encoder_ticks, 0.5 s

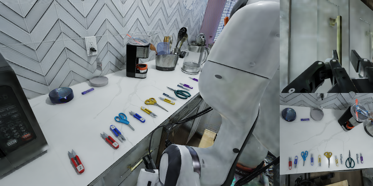R joints 33 9 27 -154 -73 122 50, 297 204 -100, 59 -48 -65, -70 9 -71, 29. Camera 152 512 478, 48 -70 -53, -81 -59 5
2419,2150,2351,293,1212,3439,2616,29

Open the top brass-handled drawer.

2410,2187,2317,301,1152,3449,2643,29
